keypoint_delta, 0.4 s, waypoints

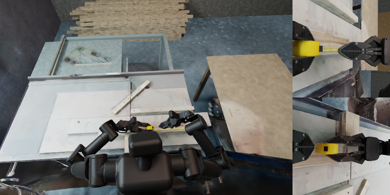R 112 1128 481, -72 69 -4, -6 0 100, 0. L 31 1168 475, 91 41 6, 7 0 -100, 32. Camera 1248, 0 84 55, 100 0 0

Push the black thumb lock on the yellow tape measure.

R523487502500501500500501500 L528497502496502530501501466
